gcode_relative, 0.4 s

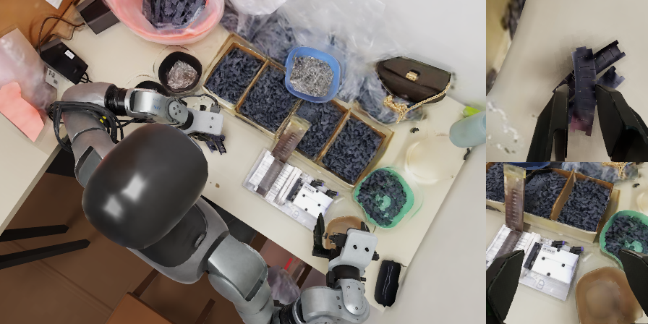R 173 -279 185, 74 32 -59, 37 -93 -5, 82. L 194 83 31, 16 -45 -88, -92 -38 2, 21. Camera 83 -95 848, 12 8 -99, 56 -83 0

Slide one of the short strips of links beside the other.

T2 G91 G1 X-10.7 Y6.1 Z-2.3 A-0.6 B-0.2 C-15.2 S0.0
